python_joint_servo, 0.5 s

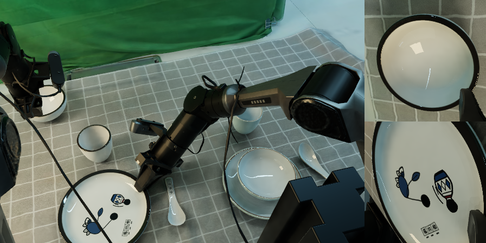R joints 38 129 -81 59 47 -28, 259 106 30, -29 68 -67, 29 -61 -74, 9. L joints 2 123 -108 1 66 89, 485 309 103, 21 1 -98, -98 -3 -21, 33. Camera -92 109 661, 61 -16 -77, -26 -97 0
right.servo_j([0.665, 2.252, -1.421, 1.024, 0.828, -0.492])
right.gripper.move(0.009)
left.servo_j([0.028, 2.141, -1.888, 0.016, 1.157, 1.560])
left.gripper.move(0.033)

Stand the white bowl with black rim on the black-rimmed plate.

right.servo_j([0.670, 2.256, -1.420, 1.020, 0.831, -0.491])
right.gripper.move(0.000)
left.servo_j([0.027, 2.142, -1.879, 0.018, 1.144, 1.562])
left.gripper.move(0.032)
